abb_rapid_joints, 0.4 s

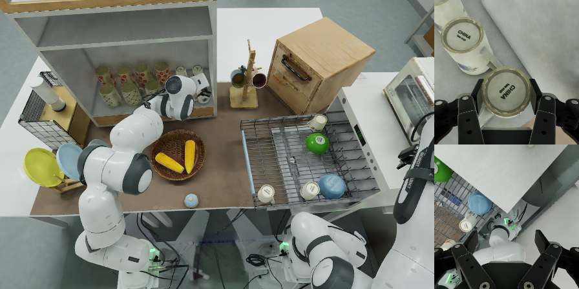R joints -34 -46 -10 -115 -9 69 4, 137 -585 431, -1 0 -100, -73 -68 1, 88. L joints -19 24 -8 -100 -4 164 7, 742 52 166, 57 -29 -77, -45 -89 0, 55. Camera -89 18 1090, 49 -2 -87, -5 -100 0
T_ROB_R: MoveAbsJ [-33.8,-46.4,-10.5,-115.3,-8.8,68.7,3.8], vmax, fine, tool0;
T_ROB_R: g_MoveTo 87.9;
T_ROB_L: MoveAbsJ [-19.2,24.3,-7.7,-99.6,-4.2,164.1,6.8], vmax, fine, tool0;
T_ROB_L: g_MoveTo 54.7;

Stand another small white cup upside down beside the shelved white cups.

T_ROB_R: g_MoveTo 88.0;
T_ROB_L: MoveAbsJ [-19.8,24.1,-7.1,-100.1,-3.7,164.0,6.4], vmax, fine, tool0;
T_ROB_L: g_MoveTo 70.0;
